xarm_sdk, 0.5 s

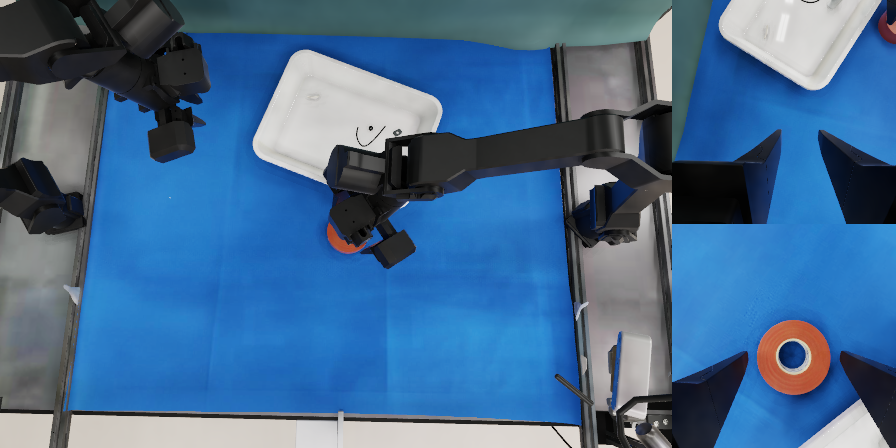R -19 -36 41, -23 36 -91, 83 55 0, 86. L 139 211 143, 8 -37 -93, -98 -20 -1, 34. Camera -162 10 791, 20 -3 -98, 1 -100 3
right.set_servo_cartesian([-19.3, -36.0, 40.7, 180.0, -25.1, 123.4])
right.set_gripper_position(848)
left.set_servo_cartesian([139.2, 210.7, 143.1, -179.6, -22.2, -78.4])
left.set_gripper_position(332)

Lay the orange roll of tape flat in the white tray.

right.set_servo_cartesian([-18.9, -36.3, 18.2, 180.1, -25.6, 123.6])
right.set_gripper_position(796)
left.set_servo_cartesian([139.3, 210.7, 142.9, -179.6, -22.2, -78.4])
left.set_gripper_position(330)
